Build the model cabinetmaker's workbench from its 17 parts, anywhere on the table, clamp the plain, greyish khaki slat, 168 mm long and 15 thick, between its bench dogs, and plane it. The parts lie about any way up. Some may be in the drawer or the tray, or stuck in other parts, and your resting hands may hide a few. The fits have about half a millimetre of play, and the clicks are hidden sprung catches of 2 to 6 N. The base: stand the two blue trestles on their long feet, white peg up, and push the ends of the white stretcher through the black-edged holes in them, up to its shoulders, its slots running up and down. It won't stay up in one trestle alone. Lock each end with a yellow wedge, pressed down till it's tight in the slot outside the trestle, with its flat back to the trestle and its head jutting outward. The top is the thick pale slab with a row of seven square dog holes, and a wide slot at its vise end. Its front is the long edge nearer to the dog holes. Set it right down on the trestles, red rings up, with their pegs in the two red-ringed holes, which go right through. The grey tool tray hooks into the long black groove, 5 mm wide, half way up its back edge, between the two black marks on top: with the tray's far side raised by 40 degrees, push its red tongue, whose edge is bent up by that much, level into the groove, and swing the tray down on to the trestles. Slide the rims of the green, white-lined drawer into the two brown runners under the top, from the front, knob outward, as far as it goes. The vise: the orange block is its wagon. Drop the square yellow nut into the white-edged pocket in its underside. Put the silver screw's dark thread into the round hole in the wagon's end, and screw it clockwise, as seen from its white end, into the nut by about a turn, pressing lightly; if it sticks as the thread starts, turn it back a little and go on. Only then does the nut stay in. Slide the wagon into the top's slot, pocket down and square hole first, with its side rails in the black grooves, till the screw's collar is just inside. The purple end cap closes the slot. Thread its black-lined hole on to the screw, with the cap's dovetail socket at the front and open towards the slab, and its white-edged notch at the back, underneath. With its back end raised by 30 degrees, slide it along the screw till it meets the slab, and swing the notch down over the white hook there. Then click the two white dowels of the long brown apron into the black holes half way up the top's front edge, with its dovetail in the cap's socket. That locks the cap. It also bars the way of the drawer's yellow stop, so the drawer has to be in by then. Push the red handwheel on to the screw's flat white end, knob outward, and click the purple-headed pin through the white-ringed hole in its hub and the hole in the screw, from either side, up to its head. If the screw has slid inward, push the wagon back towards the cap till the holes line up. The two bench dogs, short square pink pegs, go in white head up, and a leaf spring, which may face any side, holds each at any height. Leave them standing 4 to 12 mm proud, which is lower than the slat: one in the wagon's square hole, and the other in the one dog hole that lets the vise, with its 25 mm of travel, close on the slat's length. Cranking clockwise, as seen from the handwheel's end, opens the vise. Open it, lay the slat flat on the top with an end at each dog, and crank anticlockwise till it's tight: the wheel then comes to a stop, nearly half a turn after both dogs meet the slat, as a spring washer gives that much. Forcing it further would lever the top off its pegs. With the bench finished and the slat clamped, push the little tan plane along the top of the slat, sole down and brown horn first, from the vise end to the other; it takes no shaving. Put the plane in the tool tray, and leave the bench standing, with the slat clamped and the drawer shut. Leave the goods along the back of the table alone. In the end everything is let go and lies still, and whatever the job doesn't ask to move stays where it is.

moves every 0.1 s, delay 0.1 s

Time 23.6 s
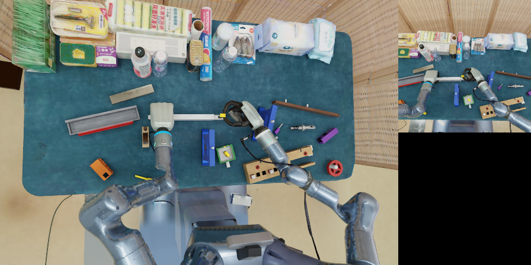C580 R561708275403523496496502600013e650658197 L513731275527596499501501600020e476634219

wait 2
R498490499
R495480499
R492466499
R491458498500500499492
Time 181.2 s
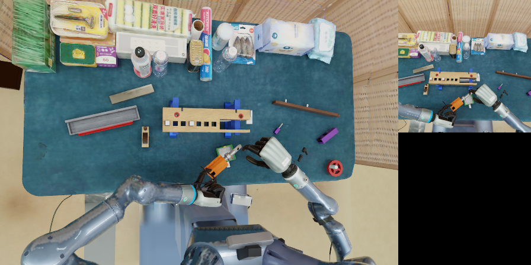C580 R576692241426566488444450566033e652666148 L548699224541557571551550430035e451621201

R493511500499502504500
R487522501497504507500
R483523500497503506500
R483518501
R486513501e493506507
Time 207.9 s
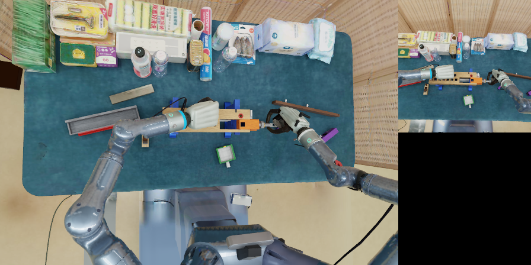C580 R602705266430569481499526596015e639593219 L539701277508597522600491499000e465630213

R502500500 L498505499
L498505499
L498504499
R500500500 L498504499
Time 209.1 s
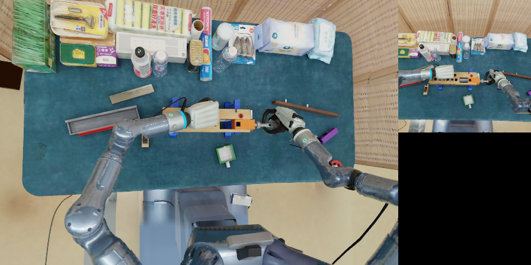C580 R599705266430569481500527596015e631591221 L539701277509597521600491499000e465630213

R492500500501500500490e482499504 L498505499
R492500500e480499505 L498505499
R495501500 L498505499
R495500500 L498505499
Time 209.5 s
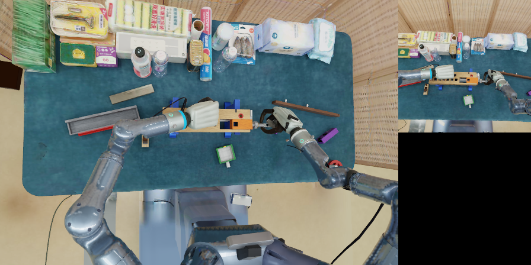C580 R596705266430569482500526597015e626591222 L539701277509597521600491499000e465630213

R494500500 L498505499
R492500500e483499502 L498504499
R493501500e480500503 L498504499
R496501500 L499504499
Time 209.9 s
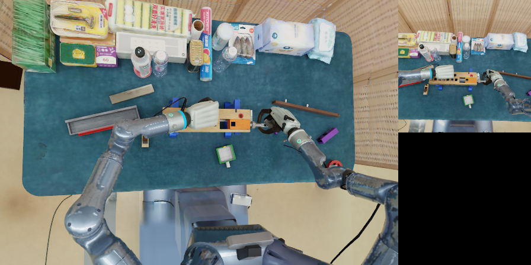C580 R594705266430569482501526597015e622591223 L539701277509597521600491499000e465630213

R495500500 L498504499
R494500500 L498504499
R492500500 L498504499
R492500500e479501501 L498505499
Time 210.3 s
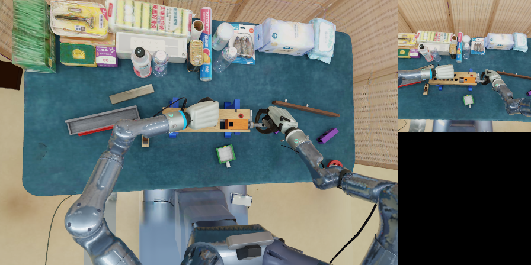C580 R592705266430569482501526597015e617591223 L539701277509597521600491499000e465630213

R495500500e479501501 L498505499
R498501501 L498505499
L498505499
L498505499
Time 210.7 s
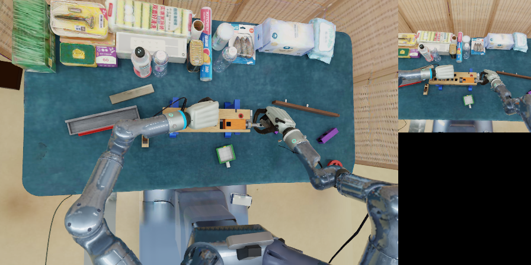C580 R590705266430569482500526597015e613591223 L539701277509597521600491499000e465630213

L498505499
L498505499
L498505499
L498504499
L498504499
L499504499
L498504499
R501500500501500500528 L498504499
R501500500500500500528 L498504499
R501500500500500500517 L498505499
R501501500500500500505e489500500 L498505499
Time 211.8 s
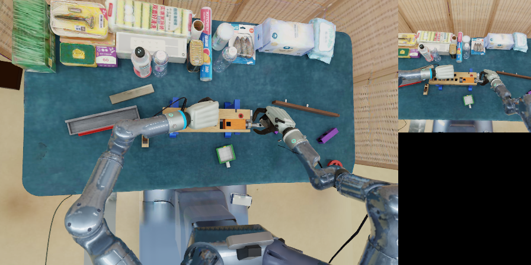C580 R590705266430569482500526597031e612591223 L539700277509597521600491499000e465630213

Re489500499 L498505499
L498505499
L498505499
L498505499
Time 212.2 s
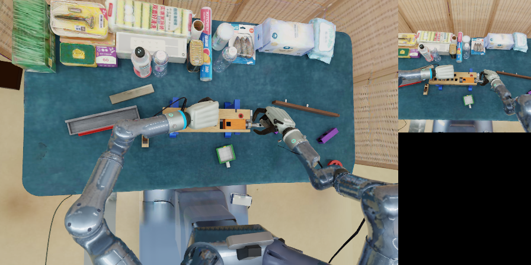C580 R590705266431570481500525597031e610591223 L539701277509597521600491499000e465630213

L498505499
L498504499
L498504499
L498504499
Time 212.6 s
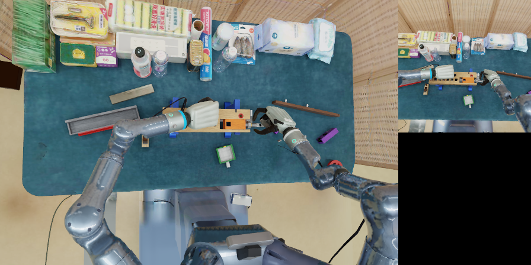C580 R590705267430569482500525597031e610591223 L539701277509597521600491499000e465630213

L498504499
L498505499
R504491502 L498505499
R509482504 L498505499
R522470506 L498505499
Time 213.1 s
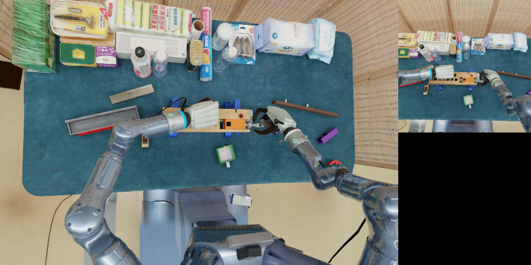C580 R592702267430569482500525597031e614587221 L539701277509597521600491499000e465630213

R531463506 L498505499
R541461505 L498505499
R544461502 L498505499
R543465500 L498505499
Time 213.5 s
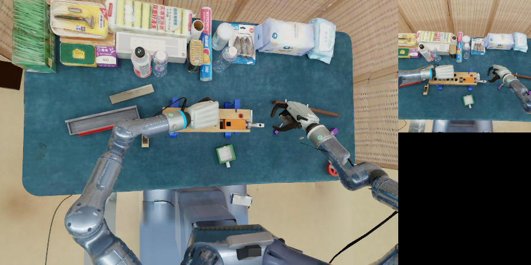C580 R604689269430569481500526597031e625578214 L539701277509597521600491499000e465630213

R540467501 L498505499
R531475501 L498505499
R524482501 L498504499
R512491500 L498504499
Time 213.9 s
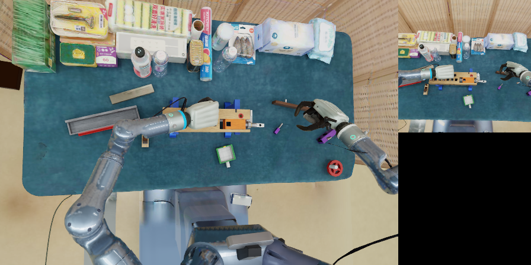C580 R618678269430569482500526597031e641571202 L539701277509597521600491499000e465630213

R506496500 L498504499
L498504499
L498505499
L498505499
L498505499
L498505499
L498505499
R501501500500499499500e500500500 L498505499
R503504497499498497500e500501501 L498505499
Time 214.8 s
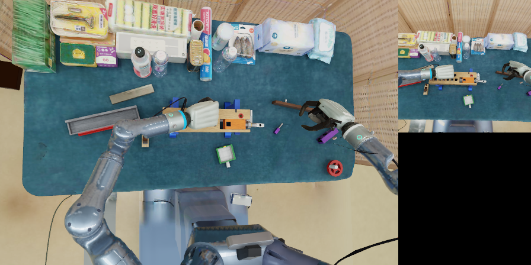C580 R620676269431570482500525597031e644571200 L539701277509597521600491499000e465630213

R507509494498496495500e501502502 L498505499
R511513490497494493500e502503503 L498505499
R516518487496492490500e502504503 L498505499
R520521484495490487500e502505504 L498504499
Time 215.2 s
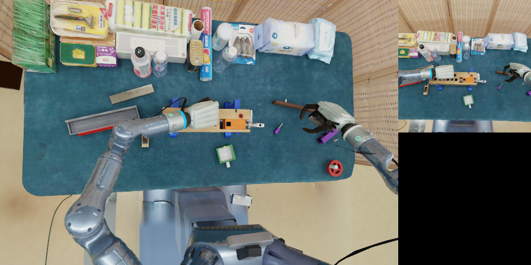C580 R624681265440576474495529596031e644572200 L539701277509597521600491499000e465630213

R524523481495488486500e503506505 L498504499
R527524478494486485500e503507505 L498504499
R534526476493483482500e504508506 L498504499
R539526474492481480500e504509506 L498504499
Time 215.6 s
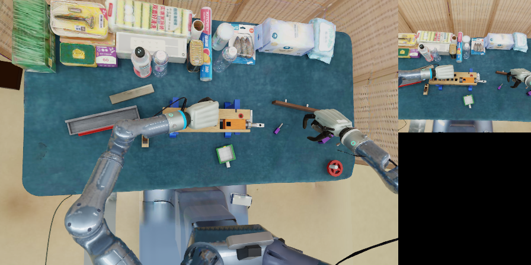C580 R634689258462583460484537592031e646574202 L539700277509597521600491499000e465630213

R543525473491480479500e505510506 L498505499
R546523472490479479500e506511506 L498505499
R549520473489479479500e507511505 L498505499
R552517474488476478500e507512505 L498505499
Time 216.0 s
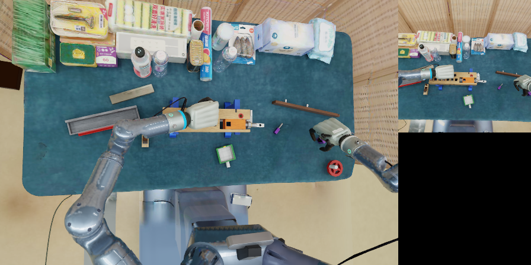C580 R653699248506583444471555578031e647578204 L539700277509597521600491499000e465630213

R555514475487475478500e510514504 L498505499
R557510478486473478500e514515501 L498505499
R563505483485466475500e517517499 L498505499
R561502485484468476500e512516502 L498505499
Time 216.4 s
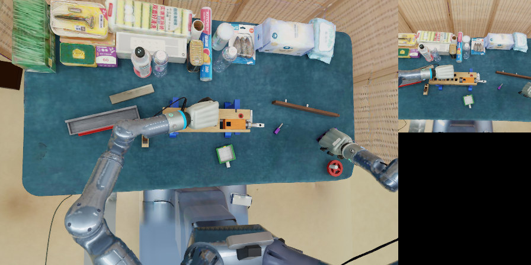C580 R677703239553563443467577554031e650583206 L539700277509597521600491499000e465630213

R556500490483467477500e509516504 L498505499
R552498495483468478500e509517503 L498504499
R549495499482467478500e510517502 L498504499
R544494504481466478500e510518501 L498504499
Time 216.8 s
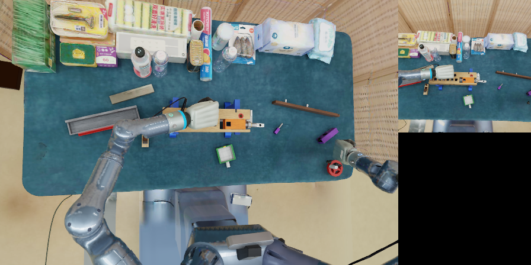C580 R700702236591526469479596518031e654589207 L539700277509597521600491499000e465630213

R539495507481466479500e510518501 L498505499
R533496510480466479500e510519500 L498505499
R528496513479465479500e510519499 L498505499
R521498515479466480500e510519498 L498505499
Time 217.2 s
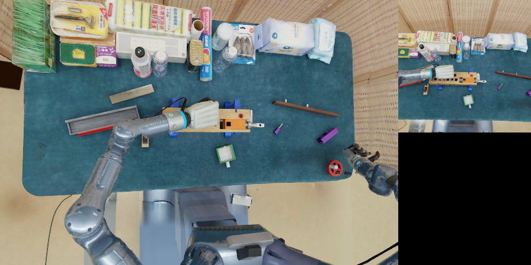C580 R716699240598492517510599487031e659596207 L539700277509597521600491499000e465630213

R515501516479466481500e510519497 L498505499
R509504516480467481500e510519496 L498505499
R504506516480468481500e509519495 L498505499
R499508515480468481500e509519495 L498504499
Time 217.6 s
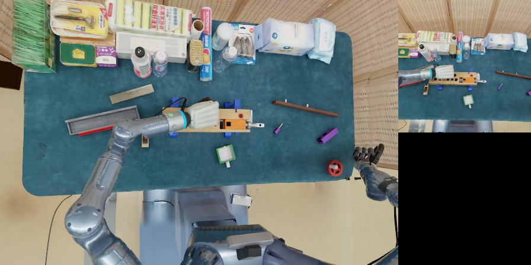C580 R722700247567480571553580473031e663604205 L539700277509597521600491499000e465630213

R495510513481469482500e508518494 L498504499
R491513511481470482500e508518493 L498504499
R489515508481472482500e508518492 L498505499
R486516506483473483500e507517492 L498505499
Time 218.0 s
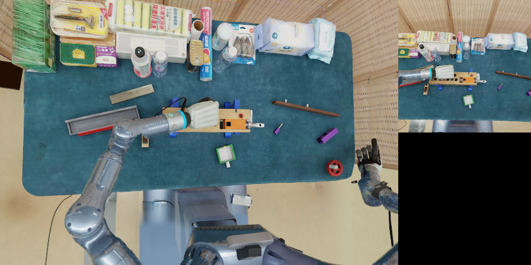C580 R719703252529489595580558482031e666611203 L539700277509597521600491499000e465630213

R484516504485474483500e506517492 L498505499
R483517502485474483500e506516491 L498505499
R483516500486476484500e505515491 L498505499
R483515499488478485500e505513491 L498505499
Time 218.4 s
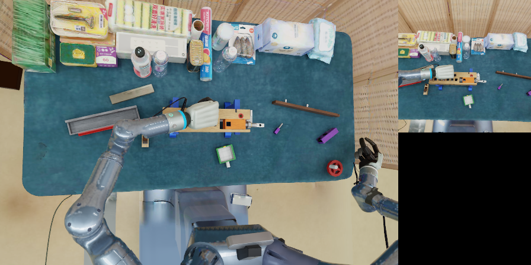C580 R712710253487513598595530509031e669618199 L539700277509597521600491499000e465630213

R483515498489480486500e504513491 L498505499
R483515496490481487500e504513492 L498504499
R484513496492482488500e503512492 L498504499
R485513495492484488500e503511492 L498504499
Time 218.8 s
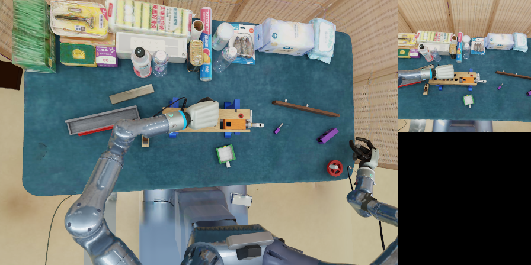C580 R706715252467529590594516530031e671622195 L539700277509597521600491499000e465630213

R486512495493486489500e502510493 L498505499
R487509496495487491500e502509494 L498505499
R489508496496489492500e501507495 L498505499
R492507496496491493500e501506495 L498505499
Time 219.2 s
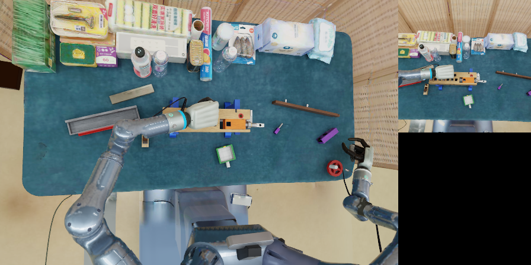C580 R701719250455545577587503549031e672626192 L539700277509597521600491499000e465630213

R492506497497493495500e501505496 L498505499
R494504498498495497500e501504497 L498505499
R496504499499497498500e500503499 L498505499
R498502499e500502500 L498505499
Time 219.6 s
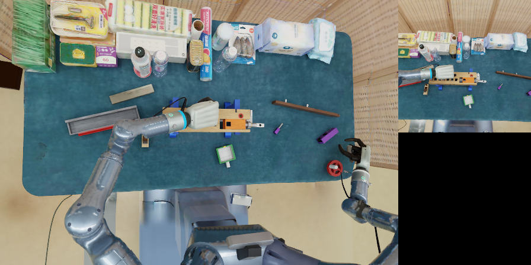C580 R699721249452549573584500555031e672627191 L539700277509597521600491499000e465630213

R498502499 L498505499
R499502499 L498505499
R499502499 L498504499
R499502499 L498504499
R499502499 L498504499
L498505499
